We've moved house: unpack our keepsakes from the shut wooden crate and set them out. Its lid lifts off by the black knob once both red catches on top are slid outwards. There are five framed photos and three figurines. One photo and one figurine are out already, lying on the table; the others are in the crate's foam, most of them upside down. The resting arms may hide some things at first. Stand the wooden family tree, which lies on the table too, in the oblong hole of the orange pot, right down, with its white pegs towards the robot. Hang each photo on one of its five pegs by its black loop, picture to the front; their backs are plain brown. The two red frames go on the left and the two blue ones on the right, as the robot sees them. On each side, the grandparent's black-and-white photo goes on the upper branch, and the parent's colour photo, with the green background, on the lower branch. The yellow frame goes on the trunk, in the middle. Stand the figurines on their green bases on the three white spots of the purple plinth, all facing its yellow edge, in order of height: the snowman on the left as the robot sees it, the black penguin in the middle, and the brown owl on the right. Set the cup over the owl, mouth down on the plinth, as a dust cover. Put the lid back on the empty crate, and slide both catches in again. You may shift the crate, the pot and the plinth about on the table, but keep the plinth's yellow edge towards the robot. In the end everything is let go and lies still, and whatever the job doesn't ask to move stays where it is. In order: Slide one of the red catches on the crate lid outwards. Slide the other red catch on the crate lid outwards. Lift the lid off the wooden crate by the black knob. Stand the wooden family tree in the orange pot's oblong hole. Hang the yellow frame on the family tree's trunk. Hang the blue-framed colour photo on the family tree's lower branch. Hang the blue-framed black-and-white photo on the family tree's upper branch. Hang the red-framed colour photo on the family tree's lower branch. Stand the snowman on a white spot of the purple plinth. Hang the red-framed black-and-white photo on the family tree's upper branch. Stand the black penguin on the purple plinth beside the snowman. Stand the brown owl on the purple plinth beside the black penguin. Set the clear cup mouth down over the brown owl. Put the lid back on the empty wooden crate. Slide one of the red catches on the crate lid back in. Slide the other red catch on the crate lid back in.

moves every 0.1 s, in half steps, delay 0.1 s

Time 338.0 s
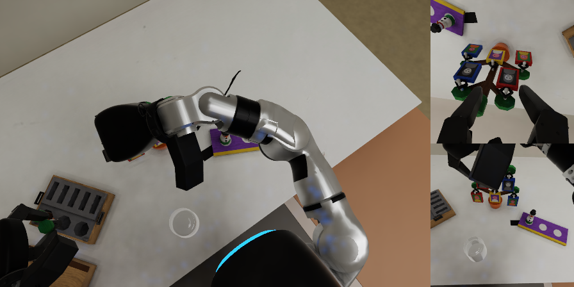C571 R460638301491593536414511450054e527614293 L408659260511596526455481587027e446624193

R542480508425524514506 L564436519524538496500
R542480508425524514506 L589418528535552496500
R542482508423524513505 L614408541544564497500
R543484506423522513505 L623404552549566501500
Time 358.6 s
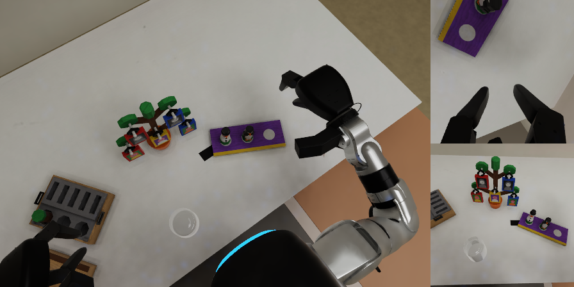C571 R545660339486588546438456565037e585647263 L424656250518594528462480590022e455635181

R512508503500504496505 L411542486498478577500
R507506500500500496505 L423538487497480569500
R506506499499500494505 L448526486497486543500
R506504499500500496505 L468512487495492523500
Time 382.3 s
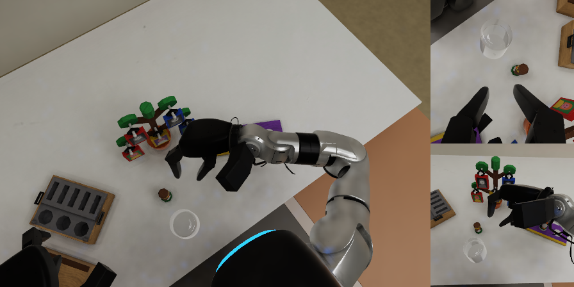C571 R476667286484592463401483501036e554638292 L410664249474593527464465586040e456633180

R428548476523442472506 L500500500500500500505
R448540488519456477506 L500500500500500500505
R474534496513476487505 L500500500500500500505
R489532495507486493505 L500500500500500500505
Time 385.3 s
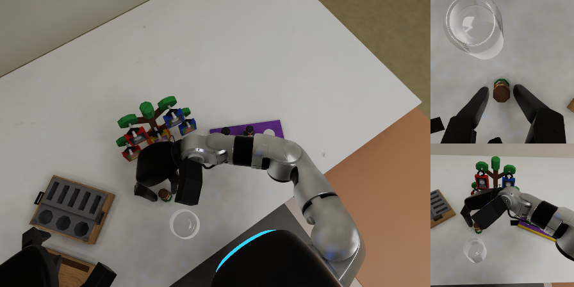C571 R464682280507596474405499469037e531640291 L410664249474593527464465586040e456633180

R502506497499500497505 L500500500500500500505
R502504497498500499505 L500500500500500500505
R501504498500500500506 L500500500500500500505
R502502501500500500505 L500500500500500500505
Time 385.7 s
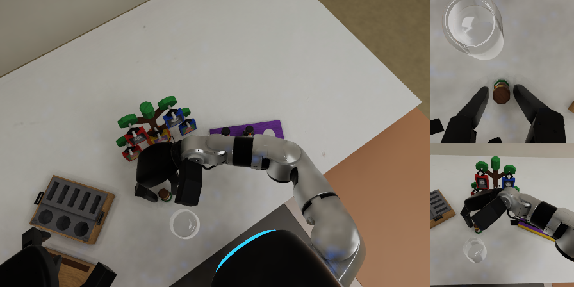C571 R464683280508596474405499469037e531640290 L410664249474593527464465586040e456633180

R501500503500500500505 L500500500500500500505
R500500500500500500506 L500500500500500500505
R500500500500500500505 L500500500500500500505
R500500500500500500505 L500500500500500500505
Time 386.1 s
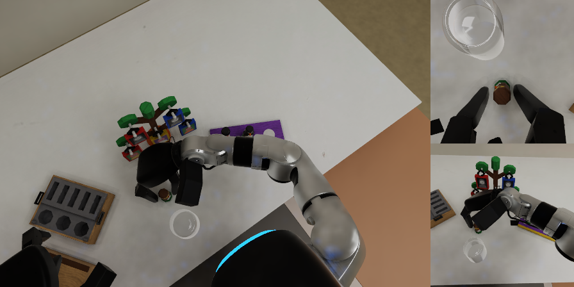C571 R465683280508596474405500469037e531641290 L410664249474593527464465586040e456633180

R500498500500500500476 L500500500500500500505
R500498500500500500475 L500500500500500500505
R500498500500500500483 L500500500500500500505
L500500500500500500505
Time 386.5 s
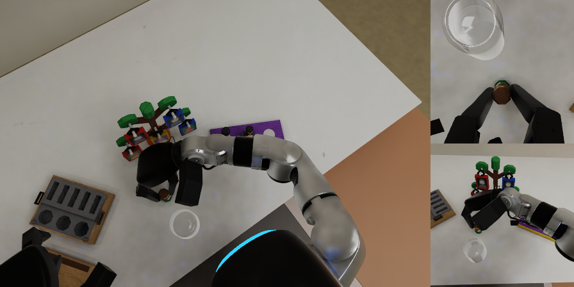C571 R465683280508596474405500469022e531640291 L410664249474593527464465586040e456633180

L500500500500500500505
L500500500500500500505
R502478501500500500507 L500500500500500500505
R503458502 L500500500500500500505
R511454502496506502500 L500500500500500500505
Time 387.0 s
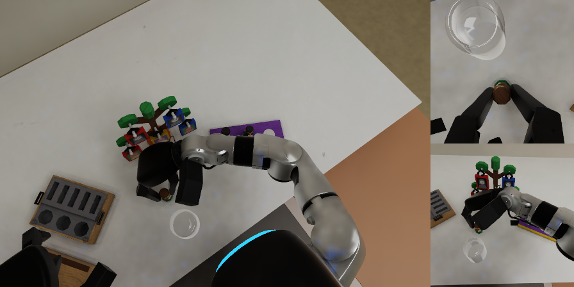C571 R465680280509596475405501469022e533640291 L410664249474593527464465586040e456633180

R516462501492510505500 L500500500500500500505
R551464509484524506500 L500500500500500500505
R581462514477536509500 L500500500500500500505
R606456523474548512500 L500500500500500500505
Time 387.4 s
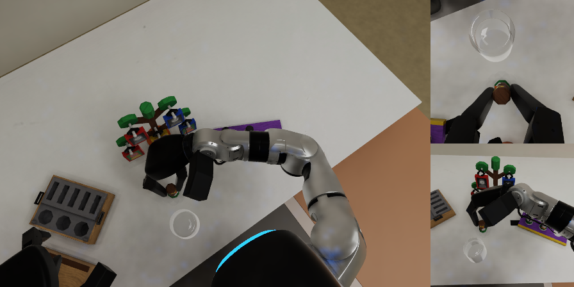C571 R476675283504594466401498484022e545638292 L410664249474593527464465586040e456633180

R609448522473550516500 L500500500500500500505
R611450535481552514500 L500500500500500500505
R608452547488554511500 L500500500500500500505
R592460549496546510500 L500500500500500500505
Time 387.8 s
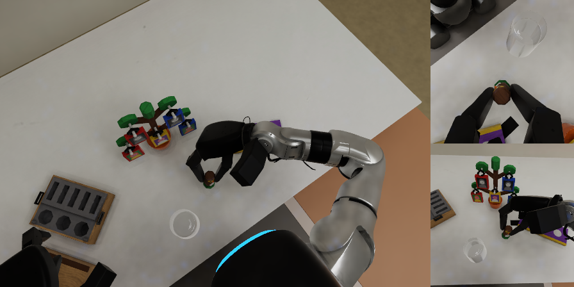C571 R499670290487589456402495520022e570632287 L410664249474593527464465586040e456633180

R578466552500540507500e567432450 L500500500500500500505
R579474566508538503500e542422456 L500500500500500500505
R591478584514540497500 L500500500500500500505
R593484604520536491500 L500500500500500500505
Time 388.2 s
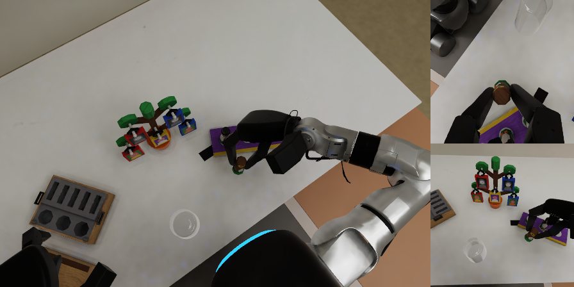C571 R517668300479590461410499544022e581619280 L410664249474593527464465586040e456633180

R586490611523530491500 L500500500500500500505
R573500605521522490500 L500500500500500500505
R570512594518518483500 L500500500500500500505
R555524566512512484500 L500500500500500500505
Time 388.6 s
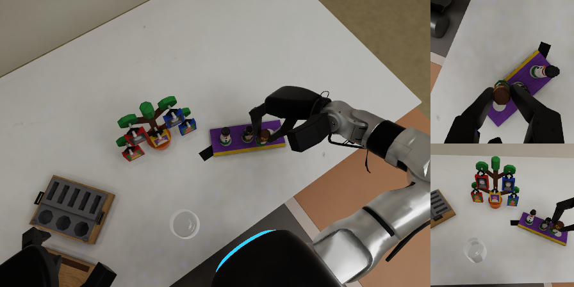C571 R528668316479594473417497555022e582613278 L410664249474593527464465586040e456633180

R542528546510510485500 L500500500500500500505
R531544526506508490500 L500500500500500500505
R523558517503506492500 L500500500500500500505
R520544513503504492500 L500500500500500500505
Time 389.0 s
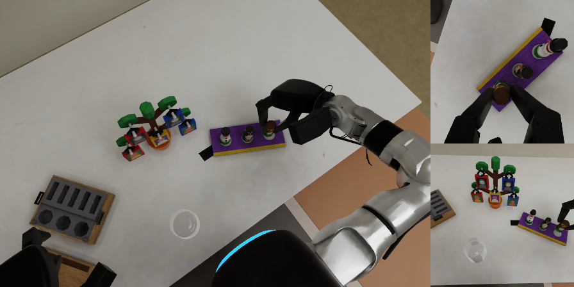C571 R531674321482596477418498557022e582620279 L410664249474593527464465586040e456633180

R520522513504504493500 L500500500500500500505
R520508510503504495500 L500500500500500500505
R514504509 L500500500500500500505
R514504509 L500500500500500500505
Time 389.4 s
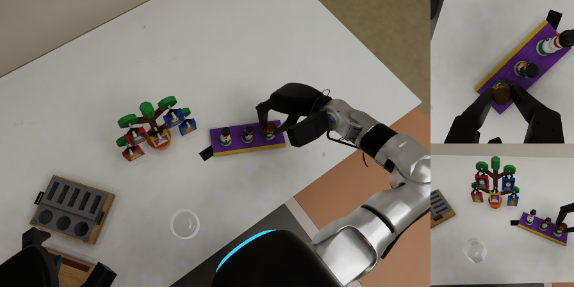C571 R532676321483596478418499557022e582623279 L410664249474593527464465586040e456633180

R515504507 L500500500500500500505
R511504505 L500500500500500500505
R505500503 L500500500500500500505
R502496504 L500500500500500500505
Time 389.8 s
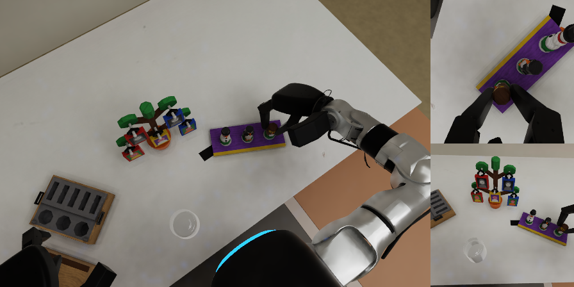C571 R533677322484596478419500559022e582623279 L410664249474593527464465586040e456633180

R501498503 L500500500500500500505
L500500500500500500505
L500500500500500500505
L500500500500500500505
R499506502501498498500 L500500500500500500505
R499512502 L500500500500500500505
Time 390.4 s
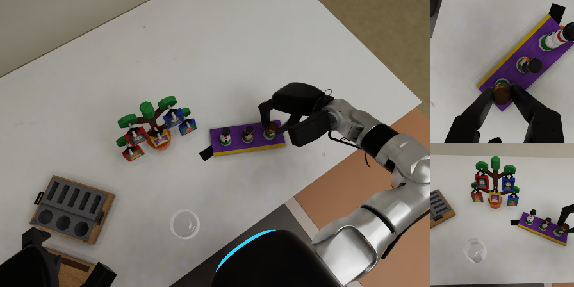C571 R533677322484596479419499558022e582623279 L410664249474593527464465586040e456633180

R500516500500498496500 L500500500500500500505
R502522497 L500500500500500500505
R502522497 L500500500500500500505
R502522497 L500500500500500500505
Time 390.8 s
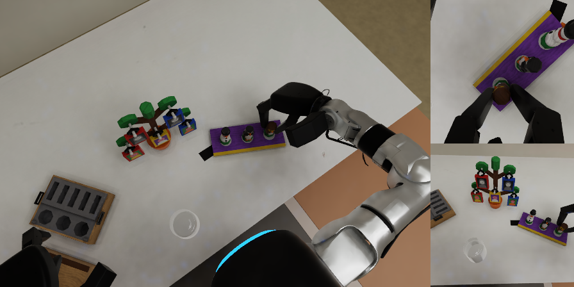C571 R533679323485597480418500558022e582625279 L410664249474593527464465586040e456633180

R503516495 L500500500500500500505
R500510496 L500500500500500500505
R499506494 L500500500500500500505
R500506496 L500500500500500500505
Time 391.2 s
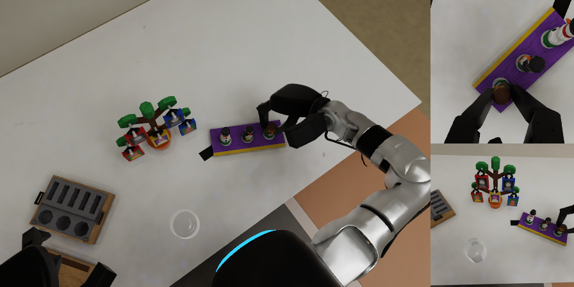C571 R533680323486597480418500558022e582626279 L410664249474593527464465586040e456633180

R499506494 L500500500500500500505
R500506496 L500500500500500500505
R500506496 L500500500500500500505
R500506496 L500500500500500500505
R500506493 L500500500500500500505
R500500500500500500500 L500500500500500500505
L500500500500500500505
L500500500500500500505
L500500500500500500505
R500500500500500500540 L500500500500500500505
R500500500500500500540 L500500500500500500505
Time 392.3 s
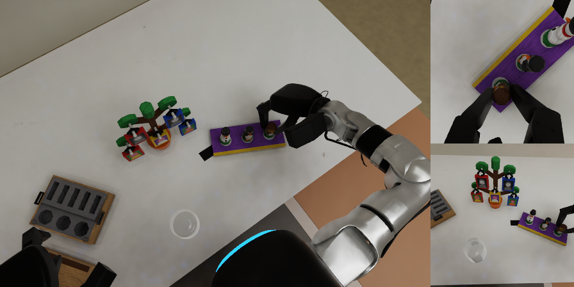C571 R533680323486597480419500558026e582626279 L410664249474593527464465586040e456633180

R500500500500500500540 L500500500500500500505
R500498500500500500540 L500500500500500500505
R500498500500500500540 L500500500500500500505
R500498500500500500531 L500500500500500500505
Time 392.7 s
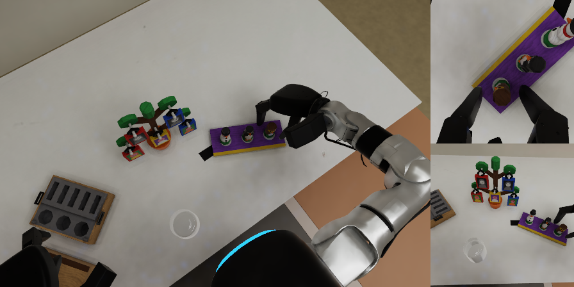C571 R533681323486597480419500558063e582626279 L410664249474593527464465586040e456633180

R500498500500500500522 L500500500500500500505
R500498500500500500515 L500500500500500500505
R499498502500500500511 L500500500500500500505
R499498502500500500508 L500500500500500500505
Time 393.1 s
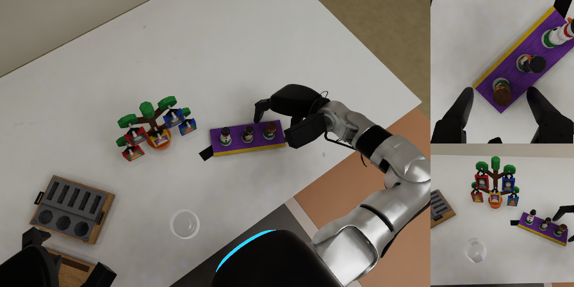C571 R534681323486597480419501558079e582626279 L410664249474593527464465586040e456633180

R499498502502500501507 L500500500500500500505
R499498502502500501506 L500500500500500500505
R499498502502500501506 L500500500500500500505
R502472504500500500506 L500500500500500500505
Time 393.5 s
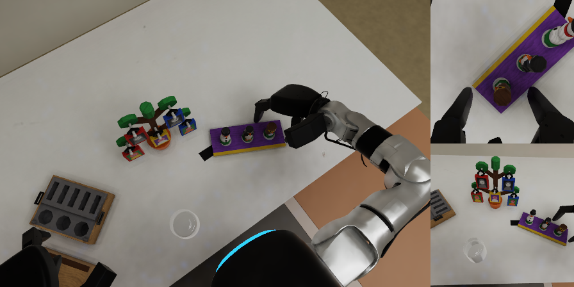C571 R534681323486597480419500558080e582625279 L410664249474593527464465586040e456633180

R506446509500500500506 L500500500500500500505
R501444503494496501505 L500500500500500500505
R493458493491492504505 L500500500500500500505
R470462469479482508505 L500500500500500500505
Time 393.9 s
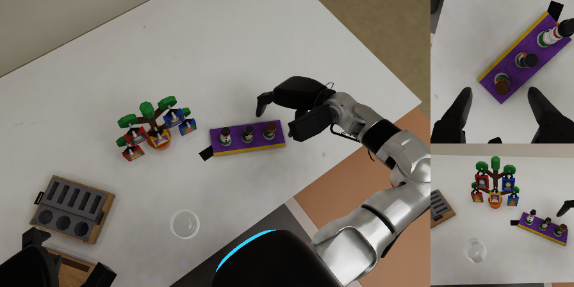C571 R533672323486596476416502555080e581623280 L410664249474593527464465586040e456633180

R455458452467474510505 L500500500500500500505
R426462427457466515505 L500500500500500500505
R412472407451460514505 L500500500500500500505
R403488396449460510505 L500500500500500500505
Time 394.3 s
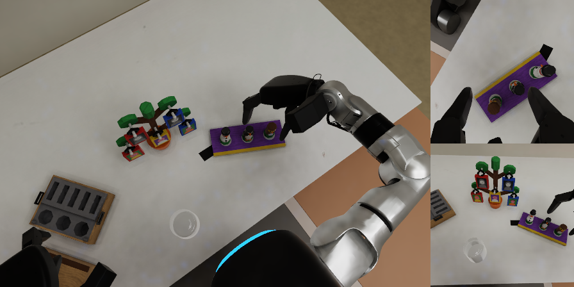C571 R521665313485588455408504538080e577626284 L410664249474593527464465586040e456633180

R398496392450460508505 L500500500500500500505
R396506391452464508505 L500500500500500500505
R395510393456466505505 L500500500500500500505
R396516396461466506505 L500500500500500500505
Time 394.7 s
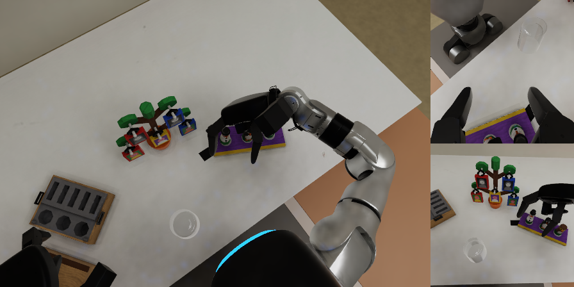C571 R501664295492570429401504515080e566635289 L410664249474593527464465586040e456633180

R394520398463468505505 L500500500500500500505
R401526409469472504505 L500500500500500500505
R406528417475476503505 L500500500500500500505
R435528435485484502505 L500500500500500500505
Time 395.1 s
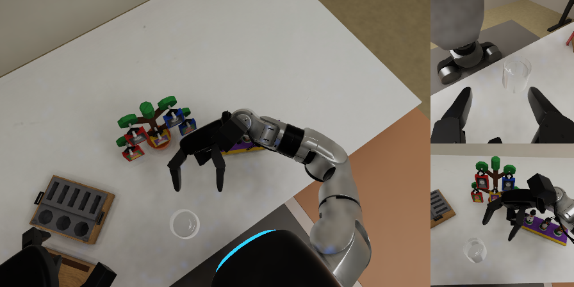C571 R482667278502553415400500497080e551644291 L410664249474593527464465586040e456633180

R461524447492488502505 L500500500500500500505
R484526447497492501505 L500500500500500500505
R491530435499494502505 L500500500500500500505
R499520450500494500505 L500500500500500500505
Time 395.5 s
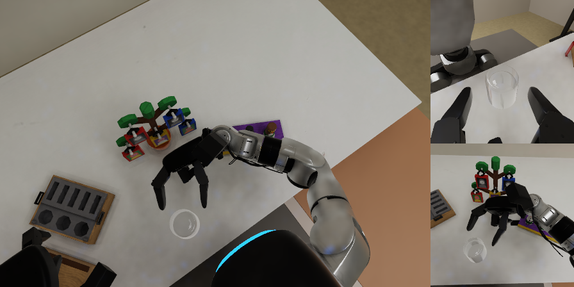C571 R478673269504549413400500495080e545648289 L410664249474593527464465586040e456633180

R498504466501492503505 L500500500500500500505
R496498481501492503505e493510493 L500500500500500500505
R496498483501492503505 L500500500500500500505
R497496486501494503505 L500500500500500500505
